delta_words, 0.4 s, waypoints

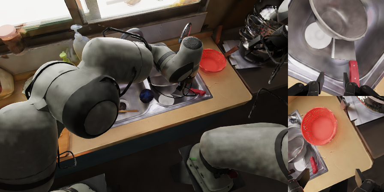R 508 546 494, -14 97 17, 96 18 -20, 88. L 226 742 445, 16 98 8, 65 -16 75, 41. Camera 978, 0 88 47, 100 0 0

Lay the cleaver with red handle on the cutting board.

R right 0 tipaway 0 L right 62 down 19 away 26 tipaway 1 cw 7 tipright 2 close 1
